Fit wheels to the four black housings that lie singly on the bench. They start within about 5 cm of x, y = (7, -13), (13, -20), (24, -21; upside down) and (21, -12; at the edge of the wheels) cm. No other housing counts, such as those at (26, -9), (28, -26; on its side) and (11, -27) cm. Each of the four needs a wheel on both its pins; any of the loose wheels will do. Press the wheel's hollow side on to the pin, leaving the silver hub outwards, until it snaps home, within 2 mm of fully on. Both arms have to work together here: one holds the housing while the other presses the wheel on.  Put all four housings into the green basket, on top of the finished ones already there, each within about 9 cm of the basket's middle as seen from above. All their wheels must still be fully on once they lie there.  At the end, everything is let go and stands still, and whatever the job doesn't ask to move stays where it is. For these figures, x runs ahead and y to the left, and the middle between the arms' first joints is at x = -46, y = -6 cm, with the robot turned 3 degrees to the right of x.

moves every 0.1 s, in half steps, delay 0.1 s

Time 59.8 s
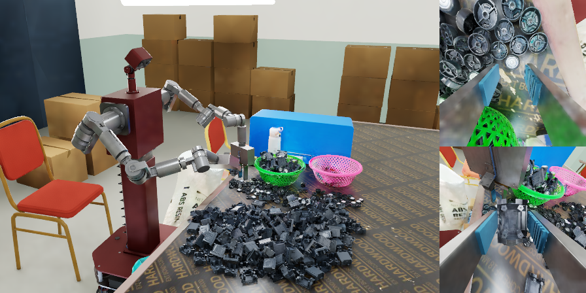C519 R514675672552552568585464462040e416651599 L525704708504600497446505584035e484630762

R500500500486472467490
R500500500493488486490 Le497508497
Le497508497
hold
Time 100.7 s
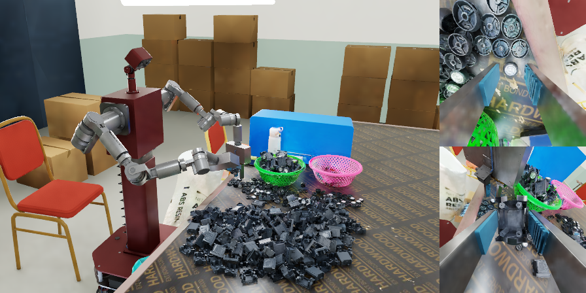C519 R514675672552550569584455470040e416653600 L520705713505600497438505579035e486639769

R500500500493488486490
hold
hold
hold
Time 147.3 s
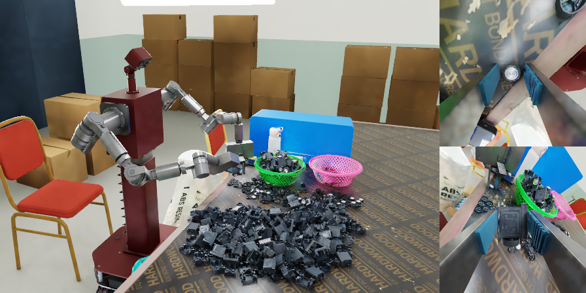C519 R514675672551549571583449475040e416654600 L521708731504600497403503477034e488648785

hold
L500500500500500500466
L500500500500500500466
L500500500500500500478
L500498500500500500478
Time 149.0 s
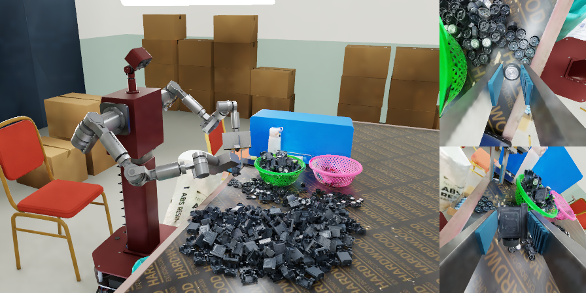C519 R514675672551549571583449475040e416654600 L518687710507587452402514512023e487652794

L481428400436544470490
L483434404440538470490
L483438406443532472490
L490464425461520480490
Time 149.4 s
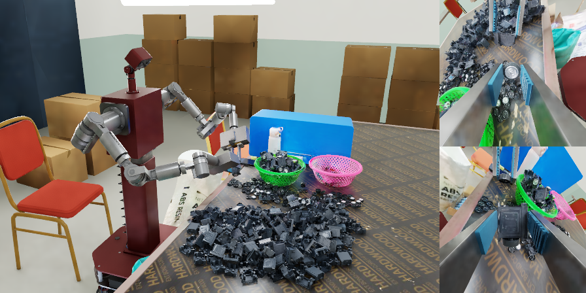C519 R514675672551549571583449475040e416654600 L515673688503555417416546527023e482661796

L494490441477510489490
L497502463490504495490
L497506480
L498504490
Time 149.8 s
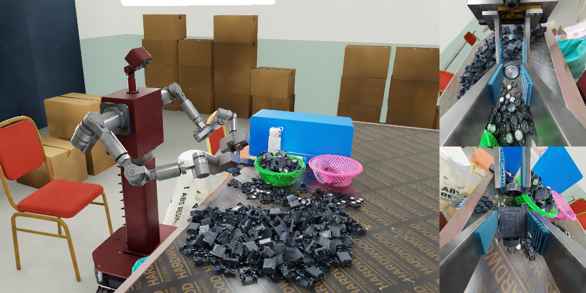C519 R514675672551549571583449475040e416654600 L514672679502546411419553526023e479665793

hold
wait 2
L501502502
L499502503498502501490
L497506499499504503490
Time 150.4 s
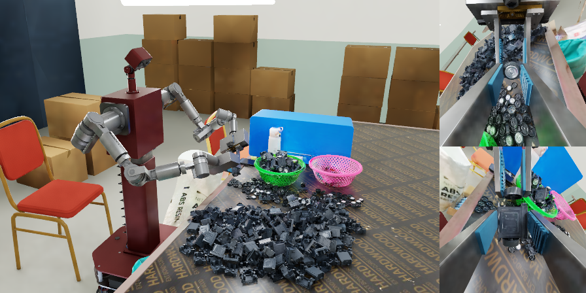C519 R514675672551549571583449475040e416654600 L514672679501546411419553526023e479665792

L499508496499502504490
L498508490
L499510485
L500508483
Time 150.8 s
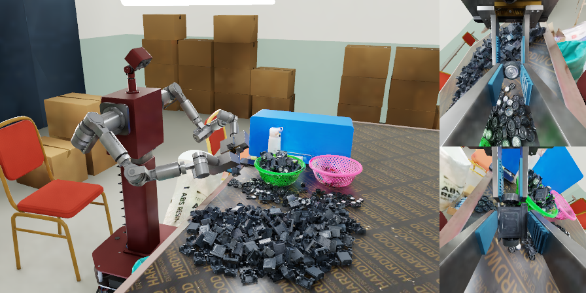C519 R514675671551549570583449475040e416654600 L513675677499546411418551527023e479665791

L500508483
L499504492
hold
L499498503
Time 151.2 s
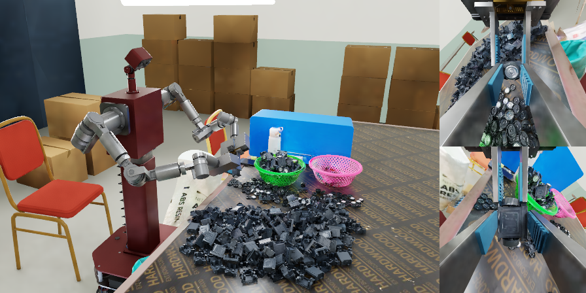C519 R514676671552550570582449475040e415654600 L514676675500546411418551527023e478665790

L499498503
hold
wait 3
R500500500501500502527
R500500500500500500527
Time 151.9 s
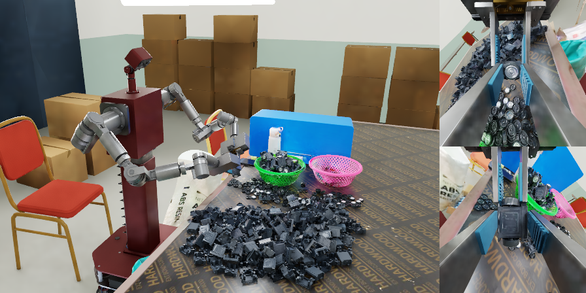C519 R514676671551549570583450474045e415654600 L514676676500546411418551527023e478665790

R500500500500500500521
hold
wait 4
R495496493
R491492488
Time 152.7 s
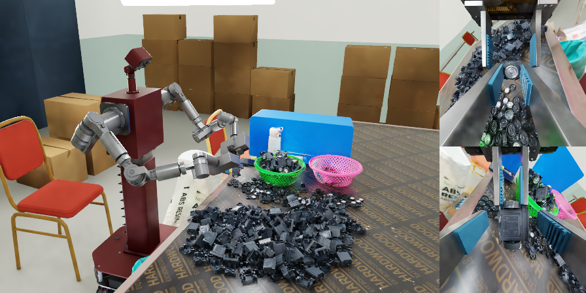C519 R514675672551549571583450475066e415654599 L514676676500546411418551527023e478665790

R485484482
R479482471
R482486474
R489490481
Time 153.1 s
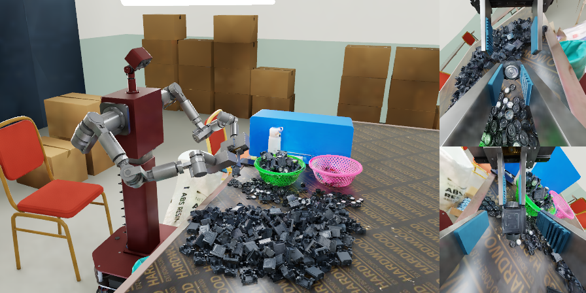C519 R511672668551549571583450475066e413653596 L514676676500546411418551527023e478665790

R495496491 L509490507
L518482515
L534464528
L548450538
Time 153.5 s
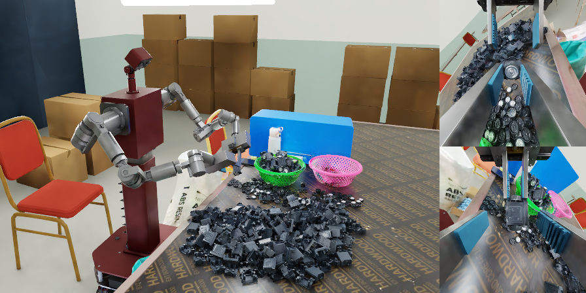C519 R510671666551549571583450475066e412653595 L517672679499546411418551527023e481662792

L556450544501492504490
L559454547505484507490
R501510515503508508467 L560472549512462515490
R499520528504518516467 L562486548516442522490
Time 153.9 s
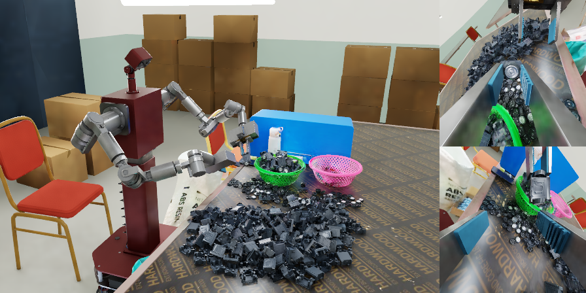C519 R510671667552550570583453472045e413653596 L530661689510549414411544515023e485656794

R499540556504536528489 L563498550516432520490
R501556578508550540500 L563500550511426519490
R498562588510554539500 L562502548504422516490
R499536556505534519500 L535500526500456506490
